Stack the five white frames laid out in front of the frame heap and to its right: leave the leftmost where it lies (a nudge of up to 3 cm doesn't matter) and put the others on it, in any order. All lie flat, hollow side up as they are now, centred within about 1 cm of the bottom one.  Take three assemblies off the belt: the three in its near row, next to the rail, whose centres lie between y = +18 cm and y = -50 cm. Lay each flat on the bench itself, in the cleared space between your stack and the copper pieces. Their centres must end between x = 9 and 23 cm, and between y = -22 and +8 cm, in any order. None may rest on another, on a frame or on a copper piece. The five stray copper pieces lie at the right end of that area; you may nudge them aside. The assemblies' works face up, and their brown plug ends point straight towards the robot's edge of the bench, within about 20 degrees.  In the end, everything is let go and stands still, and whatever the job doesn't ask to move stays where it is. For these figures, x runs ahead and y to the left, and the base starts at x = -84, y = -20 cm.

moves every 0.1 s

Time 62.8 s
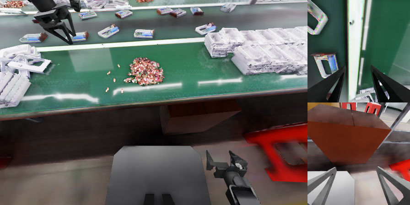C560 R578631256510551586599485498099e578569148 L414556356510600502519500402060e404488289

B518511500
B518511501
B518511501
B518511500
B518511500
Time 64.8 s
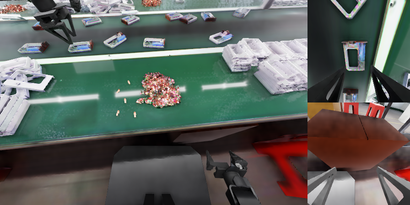C560 R577626262510551586599485498099e577564153 L414551362510600502519500402060e404484295

hold
hold
hold
L502507502500500500525
L503513504500500499525
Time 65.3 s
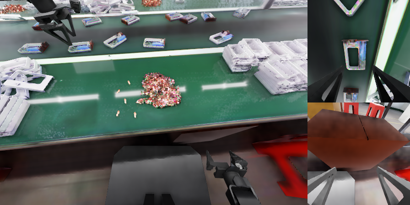C560 R577626262510551586599485498099e577564153 L413553362508600502519500402076e404484295

L504516504499500499515
L505509503e494516502
L507504505e494514501
L511505505502500495500
L504506504
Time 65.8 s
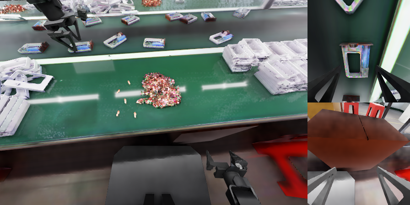C560 R577626262510551586599485498099e577564153 L414558363508600501519499402084e403490297

L505505503
L504506503
L504507503
L503504503
L503500502
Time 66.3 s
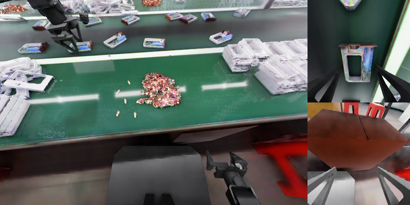C560 R577626262510551586599485498099e577564153 L414561364508600501520499402084e402492297

L503498502
L504498501
L504498501
L504498501
L503499501
L502499501
hold
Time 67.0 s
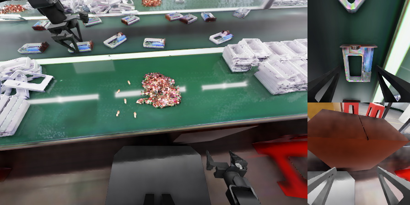C560 R577626262510551586599485498099e577564153 L414560364509600502520500402084e402492297

hold
hold
L501501500500500500462
L501501500500500500462
L501500500500500500475
L500500500500500500485
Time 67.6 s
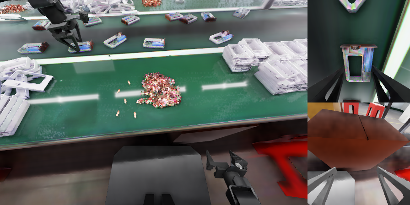C560 R577626262510551586599485498099e577564153 L414560364509600502520500402063e402492297

L500500500500500500485
L500500500500500500485
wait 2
L500490500
L500480500501501499490
L499472499507506499490
L498464498513511498490
L506465489516514493490
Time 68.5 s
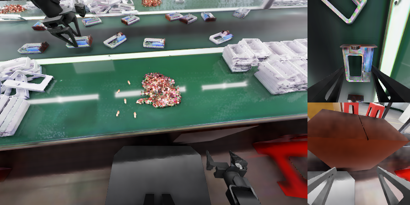C560 R577626262510551586599485498099e577564153 L416553364511599509509508401063e398492293

L499471482516513495490
L503481474515515495490
L506489473514515497490
L508496469513516498490
L505494470514516499490
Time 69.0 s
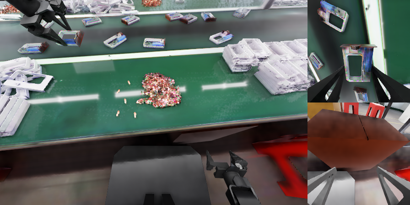C560 R577626262510551586599485498099e577564153 L416546354519593531487534407063e380500275

L506492469514516499490
L505493468513516501490e479510462
L506493466512516504490e482502462
L504492463511516506490
L505494464510518507490
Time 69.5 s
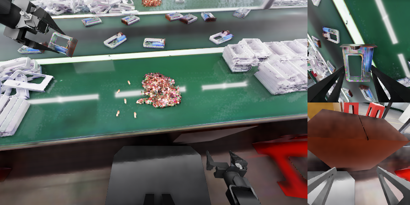C560 R577626262510551586599485498099e577564153 L417543340525587543461550423063e371506258

L505497461508518508490
L505500460504517510490e491491468
L505499460503517510490e493487471
L503499463501517511490
L503501462498517511490
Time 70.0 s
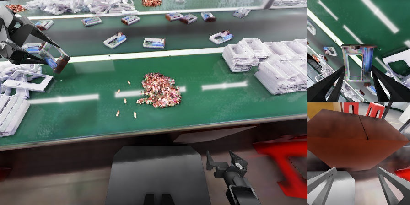C560 R577626262510551586599485498099e577564153 L419544323524588540433545441063e367503246

L504503464495516511490
L503503465494515511490
L502504467493515511490
L502505468492515510490
L502506469490514509490
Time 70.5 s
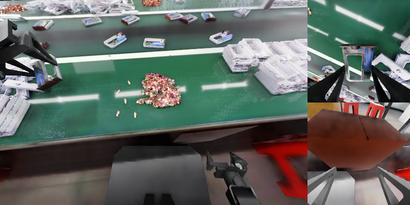C560 R577626262510551586599485498099e577564153 L421545309516596522412524458063e367498244

L500506470490513509490
L500506472489513508490
L501506472488513507490
L501508475488513507490
L501510476489513506490e504484502
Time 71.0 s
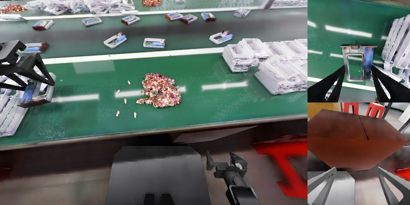C560 R577626262510551586599485498099e577564153 L421549297507600501403507475063e368495244

L501507485493508504490e504485500
L500507493497505503490
L501511496498504502490
L500514493497503502490
L500515492496503501490
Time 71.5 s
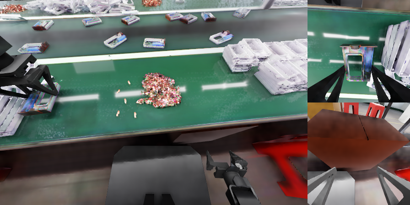C560 R577626262510551586599485498099e577564153 L421553292503600493401502484063e369492245

L500510495498502501490
L500508496
L500509497
L500510496
L500510496
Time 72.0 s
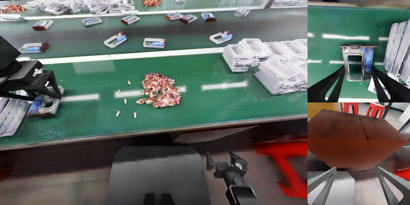C560 R577626262510551586599485498099e577564153 L421557292502600493401501486063e369492246

L500510496
L501507495
L500504496
L500503497
L500503497
L500503497
L500502497
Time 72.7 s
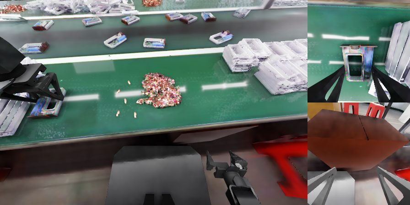C560 R577626262510551586599485498099e577564153 L421559292502600493401501486063e369493246

L500502497
hold
hold
hold
hold
L500500500499500500514
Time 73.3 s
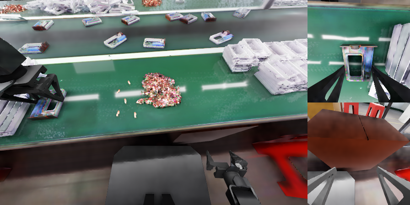C560 R577626262510551586599485498099e577564153 L421559291502600492401501486063e369493246

L500500500500500500510
L500500501500500500508
hold
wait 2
L500490501
L500481501
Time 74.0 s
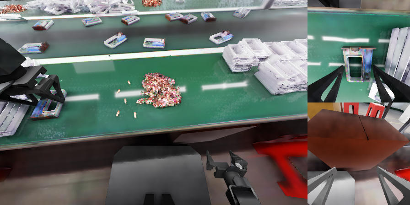C560 R577626262510551586599485498099e577564153 L421558290502599489401501486071e369493246

L502474510504495497500
L504472518507490494500
L506477525508486492500
L507481530509484491500
L507486530507484490500
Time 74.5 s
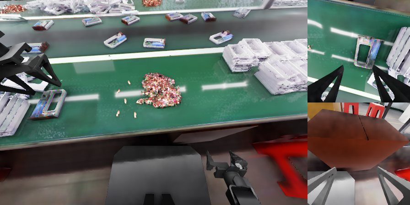C560 R577626262510551586599485498099e577564153 L425550296516599497407514467071e369492245

L507491527505484489500e500503505
L506491529504483489500e500503505
L504489531504483489500
L506491531503483488500
L504491530503483488500
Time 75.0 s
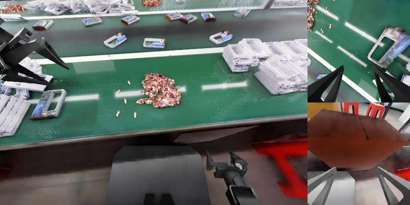C560 R577626262510551586599485498099e577564153 L429548306534594506423531445071e369495248

L505491531502483488500
L504491531500483488500
L504492532499483489500e503499511
L505492532499483489500e504496510
L501496532497482491500
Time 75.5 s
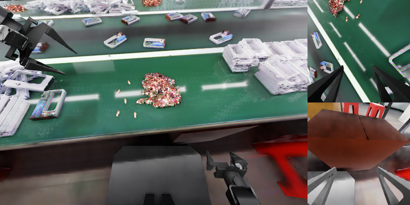C560 R577626262510551586599485498099e577564153 L434545319551584516452543424071e370497253

L503493532497482490500
L502496532496483491500
L503498531494483491500
L503499531493482493500
L503500531492483494500
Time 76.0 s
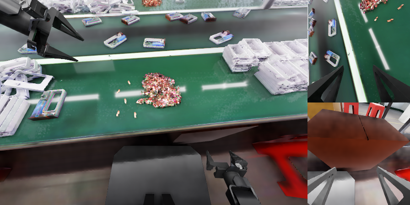C560 R577626262510551586599485498099e577564153 L439544332560577523484539409071e373496260

L504500531492483495500
L504499532492483496500
L504498531492484497500
L504497531492483498500
L504498530491483500500
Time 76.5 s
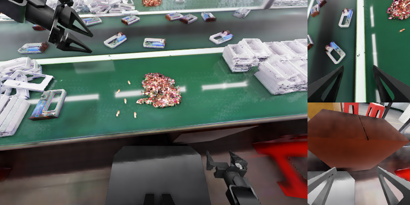C560 R577626262510551586599485498099e577564153 L442545344559576526512524404071e378493270

L504498529491483501500
L505498530492484502500
L505497528492484503500
L505498528491483504500
L505497528492484504500e518495520
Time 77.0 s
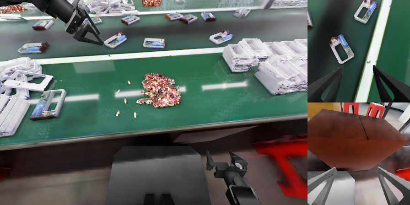C560 R577626262510551586599485498099e577564153 L446548358548584526543504410071e388489281

L505497528493484505500e519496520
L506498527493484504500
L509501525493485506500
L508503525492484507500
L507504522493485507500
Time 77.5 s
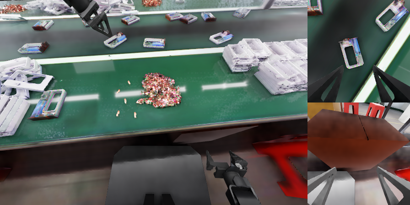C560 R577626262510551586599485498099e577564153 L450548369532592525567497426071e398486291

L504503520495487506500
L502502516496490505500
L500501511499494503500
L500504507499495502500e505505506
L498507505498495502500
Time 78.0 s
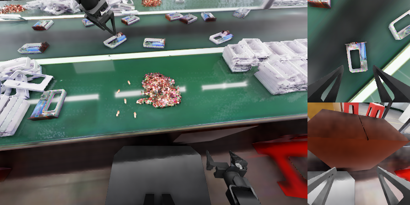C560 R577626262510551586599485498099e577564153 L450550374522595523577498436071e405485297

L502508506498496502500
L504503507499496502500
L503502507500496502500
L501504506499495502500
L501504504499497502500
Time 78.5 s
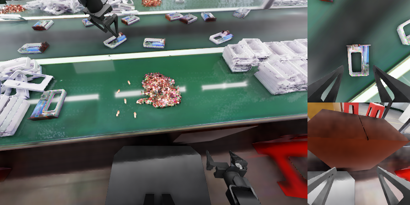C560 R577626262510551586599485498099e577564153 L452553377517596522581499442071e408487299

L502501503
L499500502
L498500502
L498500502
L498500502
hold
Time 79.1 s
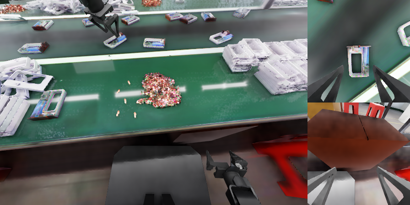C560 R577626262510551586599485498099e577564153 L452553377516596522582499442071e409487300

hold
hold
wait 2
L501505500500499500514
L501509500500499500514
L502512499500500500509
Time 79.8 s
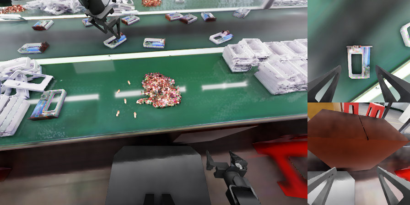C560 R577626262510551586599485498099e577564153 L452555377516596522582499443084e409488300

L501511499
L501509499
L500509499
L500509498
L500509498
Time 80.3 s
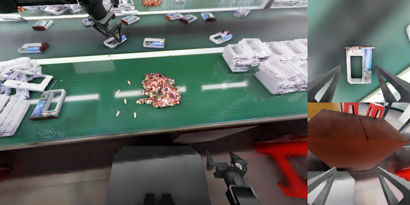C560 R577626262510551586599485498099e577564153 L452558378516596522583499444084e409489301

L500505499e497506500
L500503499e497505500
L503501499
L501497500
L501496500
L500496500
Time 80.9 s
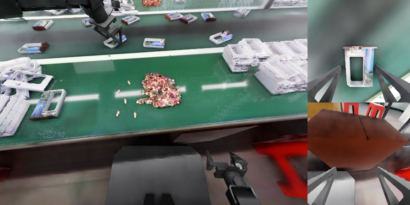C560 R577626262510551586599485498099e577564153 L451561377515597521582500443084e409491301

L500497500
L500498500
hold
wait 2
L500500500500499500462
L500500500500499500462
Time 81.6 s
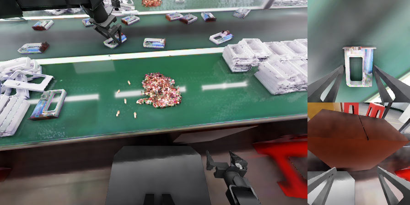C560 R577626262510551586599485498099e577564153 L452560377515596522583500444068e409491301

L500500499500500500474
L500500500500500500484
L500500500500500500485
L500500500500500500485
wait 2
L500489500
L500479500501502499490
L500471498504509496490
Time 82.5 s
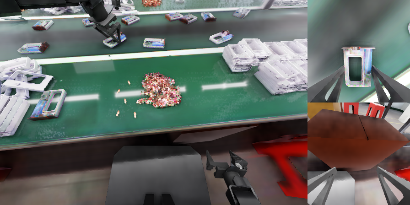C560 R577626262510551586599485498099e577564153 L453558376516596521580499440063e408490300

L500465496506515493490
L492471489507515493490
L489479484508514493490
L491487477508516494490e469506477
L494490476508517495490e472508478
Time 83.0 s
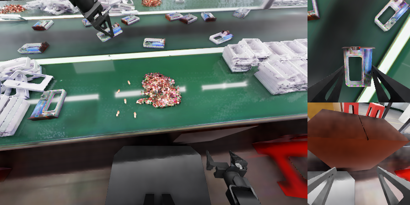C560 R577626262510551586599485498099e577564153 L452547369533591525558501419063e398489292

L497493475507517494490
L495501474506517496490
L494502473506517496490
L493501473507517496490
L494500473507517497490
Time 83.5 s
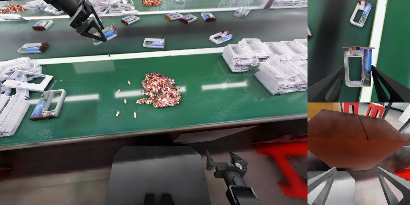C560 R577626262510551586599485498099e577564153 L451545356547585523528511405063e388492283

L495500473507517498490
L495500473507517500490
L495500472506517500490
L495501472506517500490e486513485
L495501472506517501490e486515485
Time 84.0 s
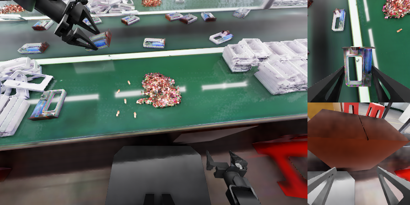C560 R577626262510551586599485498099e577564153 L449544345553583518499522403063e382495277

L496502471506517502490
L496500472506518502490
L497500471505518503490
L496501472504517504490
L496502471504518505490
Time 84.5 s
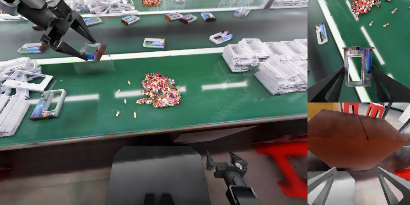C560 R577626262510551586599485498099e577564153 L447545329551586508462531413063e378500272

L497502472504518505490
L497502472503518506490
L497502472502518506490e497498494
L497503473502518507490e499480492
L497499469501518508490
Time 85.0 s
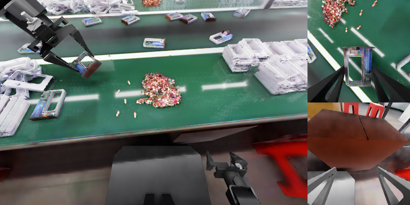C560 R577626262510551586599485498099e577564153 L445546317542591497433528431063e377500270

L495499469501519510490
L497504468499519509490
L497504467498519509490
L497506468498520510490
L496505468497519510490e509463494
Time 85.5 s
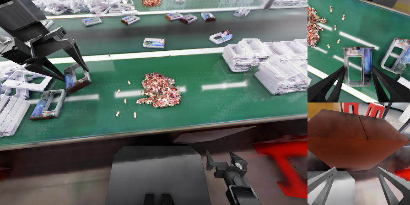C560 R577626262510551586599485498099e577564153 L443547304525596486412517456063e378490268

L495505470497519510490e511462495
L493507472495518510490
L496510473495519510490
L497508482497512507490
L499509488498507504490
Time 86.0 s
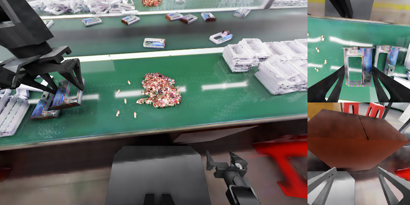C560 R577626262510551586599485498099e577564153 L442550293509597477402504480063e382479267

L499513493498504503490
L498515493498504503490
L499515493497504503490e505499508
L499511494497503502490e505498506
L499509495497501501490
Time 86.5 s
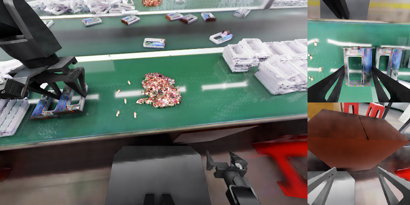C560 R577626262510551586599485498099e577564153 L441555292505597475401501485063e383479269

L499508498
L499511498
L499511497
L500511497
L500507498
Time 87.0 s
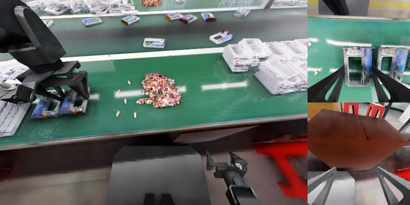C560 R577626262510551586599485498099e577564153 L441558292504597475401501485063e383481270

L499505497
L499502498
L499502499
L499502499
L499502499
L499502499
L500502499
L499502499
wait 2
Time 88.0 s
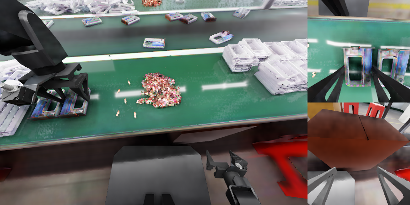C560 R577626262510551586599485498099e577564153 L441559291504597474401501485063e383481271

hold
hold
L500500500500500500514
L500500500500500500510
L500500500500500500508
